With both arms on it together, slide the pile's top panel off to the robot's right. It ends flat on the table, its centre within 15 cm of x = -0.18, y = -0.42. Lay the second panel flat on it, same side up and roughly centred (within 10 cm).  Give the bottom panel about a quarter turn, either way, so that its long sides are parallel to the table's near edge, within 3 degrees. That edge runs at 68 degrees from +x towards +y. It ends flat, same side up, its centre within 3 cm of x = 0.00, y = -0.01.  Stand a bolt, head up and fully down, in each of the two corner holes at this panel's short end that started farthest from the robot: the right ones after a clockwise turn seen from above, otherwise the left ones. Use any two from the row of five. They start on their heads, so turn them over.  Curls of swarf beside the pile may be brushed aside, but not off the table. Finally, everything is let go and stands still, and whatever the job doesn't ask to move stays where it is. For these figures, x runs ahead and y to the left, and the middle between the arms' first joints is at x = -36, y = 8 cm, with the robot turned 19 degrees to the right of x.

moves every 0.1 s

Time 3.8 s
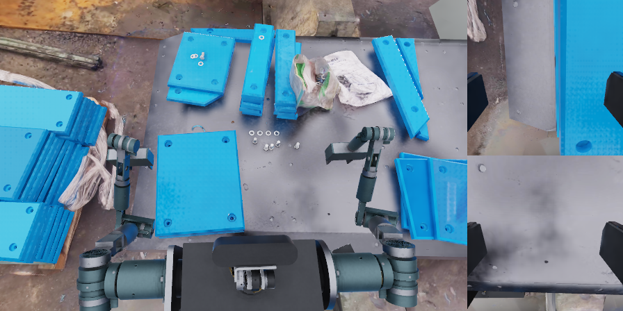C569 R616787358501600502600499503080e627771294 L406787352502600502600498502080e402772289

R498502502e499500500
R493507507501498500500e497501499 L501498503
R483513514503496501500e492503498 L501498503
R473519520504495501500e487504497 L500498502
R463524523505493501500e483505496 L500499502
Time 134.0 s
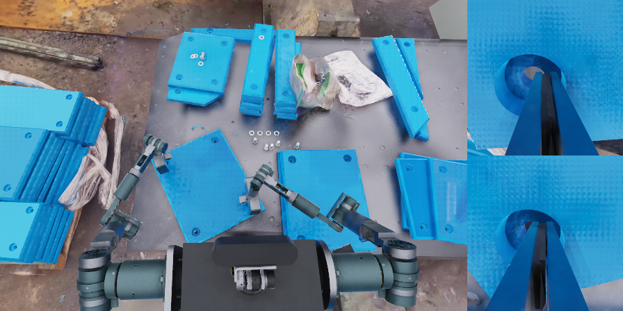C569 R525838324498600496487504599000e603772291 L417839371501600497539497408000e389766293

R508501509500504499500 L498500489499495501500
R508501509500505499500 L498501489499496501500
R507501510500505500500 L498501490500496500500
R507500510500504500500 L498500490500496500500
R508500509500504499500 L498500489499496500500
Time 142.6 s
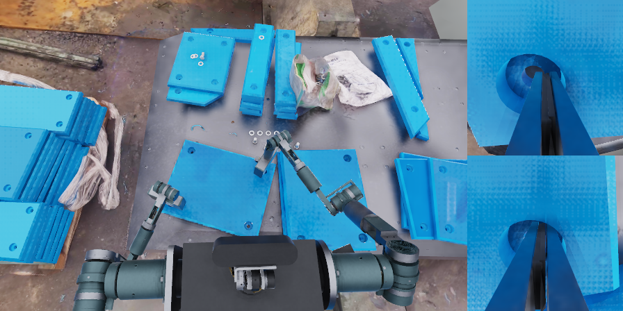C569 R542839366499600495554505584000e598763305 L432837321500600497593499463000e407785246

R503500505501503500500 L506500493
R503500505500503499500 L506501493500498500500
R503500505 L506500493
R502499505500502500500 L506500493499498500500
R503499505500503500500 L506501493
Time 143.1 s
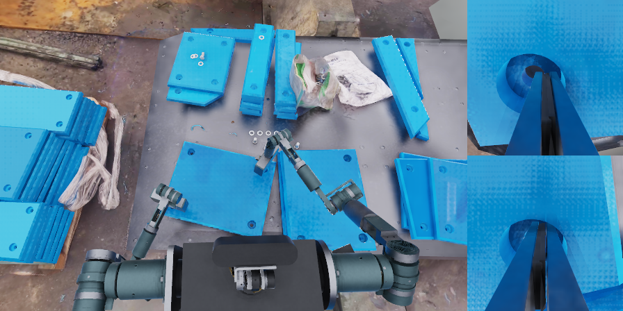C569 R543839368499600495557505582000e598762306 L435836319500600497594499467000e409785243

R503500505501503500500 L505500493500498500500
R503500505 L506500493e509500493
R503500504500502499500 L506501493499498500500
R503500504500503499500 L506501493
R502500505 L506500493499498500500
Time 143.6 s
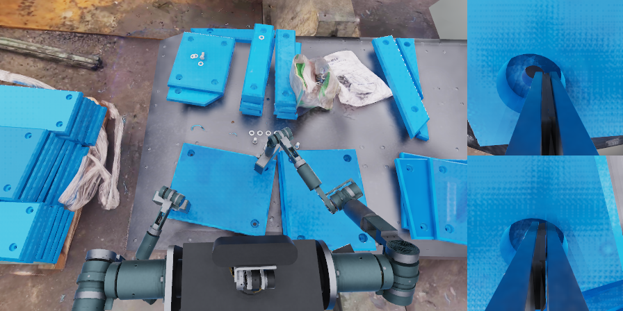C569 R544839370499600495560504580000e597761306 L438836316499600497596500471000e412785241

R502500505500502500500 L506500493
R503500505500503500500 L506501492500498500500
R503500504 L506500493
R503500504501502500500 L506500493499498500500
R503500504500502500500 L506501493
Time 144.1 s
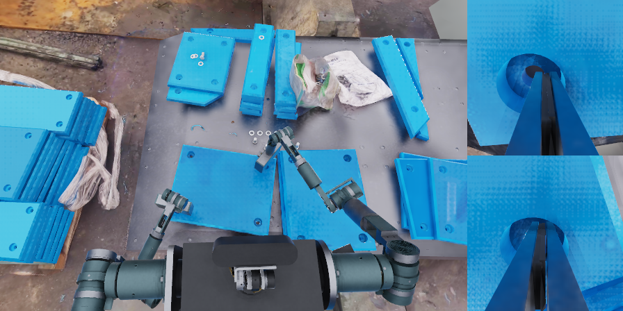C569 R545839371499600495563505578000e597761307 L441836314499600497597500475000e415785238

R503500504500503499500 L507501493499499500500e497500500
R502500504 L507500494499499500500e496500501
R502500504500502500500 L506500494499499500500
R502500504 L505500494499498500500
R503500504501502500500 L506500494
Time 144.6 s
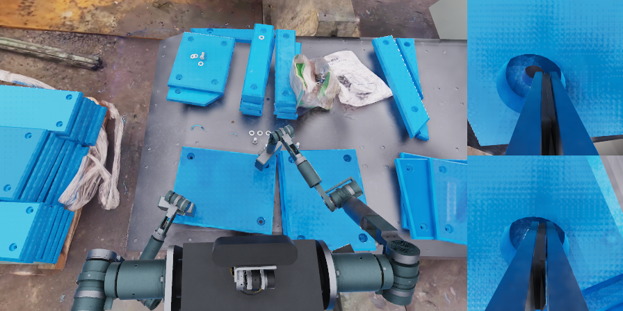C569 R546840373499600495565504576000e596760308 L444836311499600496598500478000e415785237

R503499504 L507500494499499500500
R503500503500502500500 L507501494499499500500
R502500504500503500500 L506500494500498500500e496500499
R502500504 L506500493e494500500
R502500504500502499500e503496505 L506501494499499501500
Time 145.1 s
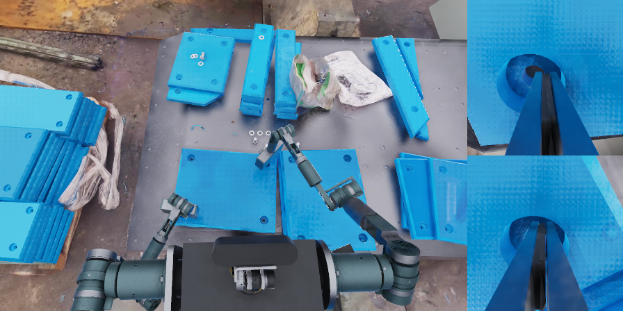C569 R546840374499600495568504573000e597759308 L447836309499600496598500482000e415785237

R502499504e503495505 L506501494
R503499504501502500500 L507500494499499500500
R503500504 L507500493499499499500
R503500504500502500500 L507500494499498500500
R503500504 L506500494e496500501
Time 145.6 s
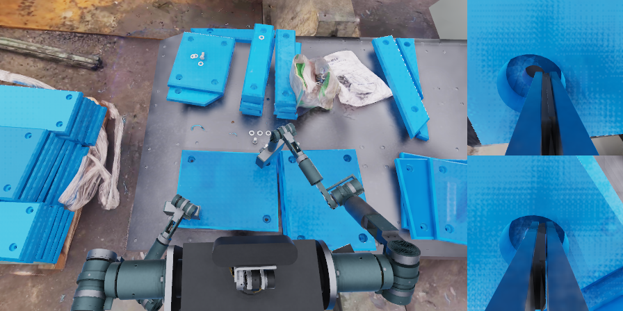C569 R547840376499600495570504571000e597758310 L450836307499600495599500486000e417785236

R502500504500502499500 L507500494500499500500e493500501
R499499502 L502500498
R496499499 L496501501
R496499498500499500500 L495501503500502500500
R495499498500498501500 L495500503
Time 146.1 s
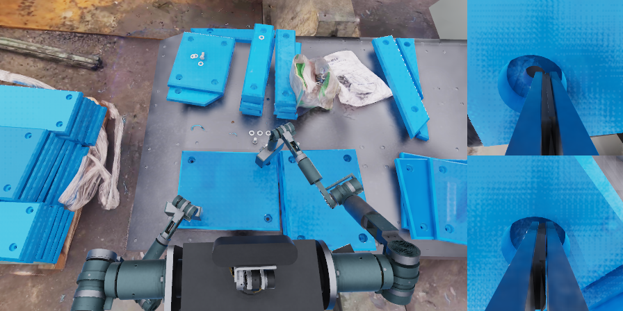C569 R547840376500600496571503570000e596757310 L451836306499600495599500484000e415785237

R495499497 L494500504500502500500
R495500497500498500500 L494500504
R497495499 L496494503
R500489500 L499489501e497500505
R499489501 L500489501e497500505
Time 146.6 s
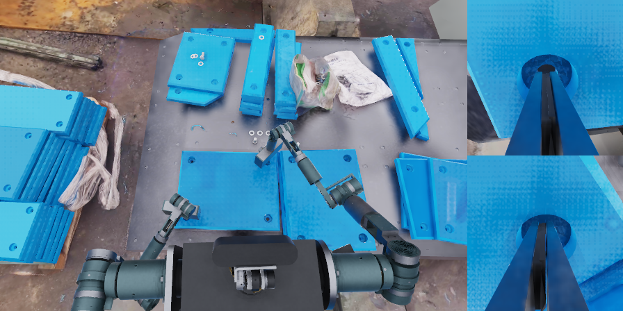C569 R546837376500600496569503572000e596758310 L449833307499600494599500483000e414785238

R499490501 L500491501
R500488501501500500530 L500489501500500500540
R500487501501500500530 L500486501500500500540
R500487501500500500516 L500486501501500500525
R500490501 L501490501
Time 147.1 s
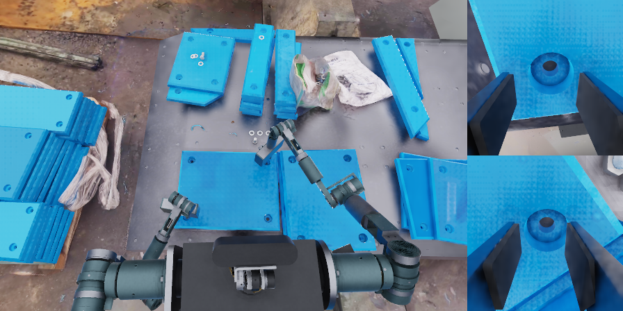C569 R545831376500600496569503572030e597757311 L449827308498600495598501482041e419785239

R500495501 L503496498
L502499499
hold
hold
hold
R495500508503503502500e498502498
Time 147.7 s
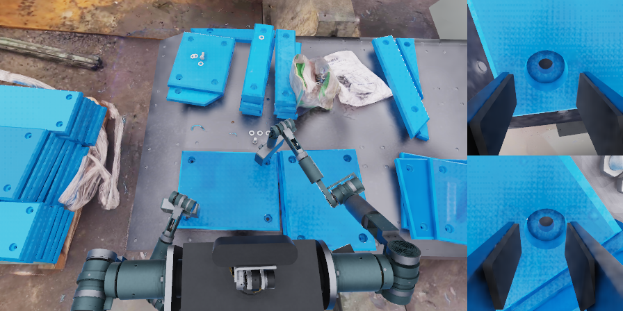C569 R545830377499600497570502571030e597757311 L449826308499600495598500482041e427784236

R484499529511509507500e494504495
R476495551518515513500e489507492
R478490560520518515500e486508490
R485488554518518514500e487507490
R493491535512512509500e492505493
